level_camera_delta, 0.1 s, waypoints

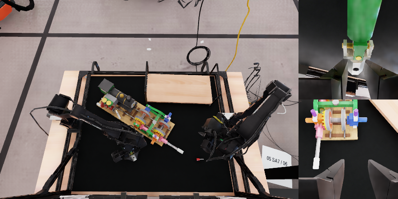R 240 826 216, -53 77 35, 54 -2 84, 28. L -90 988 111, 25 85 -47, 87 1 49, 17. Camera 1043, -1 91 41, 100 1 0

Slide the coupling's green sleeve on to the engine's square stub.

R500500500500501501499 L494504503500499499485
